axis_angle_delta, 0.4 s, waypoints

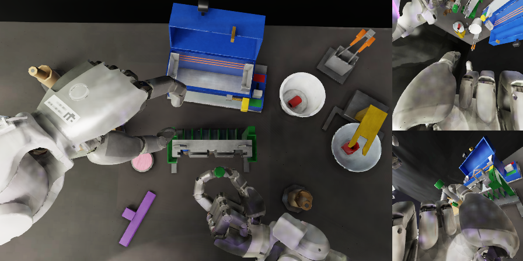R 340 -18 193, 88 33 35, 40 -90 -17, 11, tips -48 -78 195, -46 -94 195, -29 -70 100, -9 -76 95, 9 -85 85. L 399 50 389, 6 -58 -81, 96 -18 21, 28, tips -46 78 194, -44 113 193, -23 78 97, -4 79 90, 17 85 83. Camera 302 11 866, 16 1 -99, 4 -100 -1

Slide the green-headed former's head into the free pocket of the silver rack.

right position: 0.8 -4.8 -8.6; rotation: -0.52 -0.03 -0.86 18.6; gripper: 0.0; thumb: 0.0 0.0 0.0
left position: 0.0 0.0 0.0; rotation: 0.36 0.36 0.86 0.1; gripper: 3.0; thumb: 0.0 0.1 0.0; index: 0.0 -0.1 0.0; middle: 0.0 0.0 0.0; ring: 0.0 0.0 0.0
